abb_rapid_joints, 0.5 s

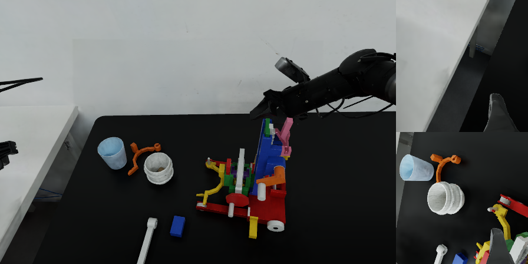R joints 6 112 -87 50 56 -26, 447 -112 221, 25 66 -71, 20 -75 -63, 40. L joints 23 66 -54 1 45 -2, 284 412 292, 56 24 -79, 38 -93 -1, 37. Camera 20 25 635, 68 3 -73, -1 -100 -4
T_ROB_R: MoveAbsJ [6.0,112.4,-87.0,49.8,56.0,-25.7], vmax, fine, tool0;
T_ROB_R: g_MoveTo 40.0;
T_ROB_L: MoveAbsJ [23.0,66.1,-54.3,0.8,45.0,-1.8], vmax, fine, tool0;
T_ROB_L: g_MoveTo 36.6;

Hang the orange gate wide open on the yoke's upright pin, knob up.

T_ROB_R: MoveAbsJ [9.5,108.9,-89.2,46.3,54.5,-36.4], vmax, fine, tool0;
T_ROB_R: g_MoveTo 40.5;
T_ROB_L: g_MoveTo 36.0;
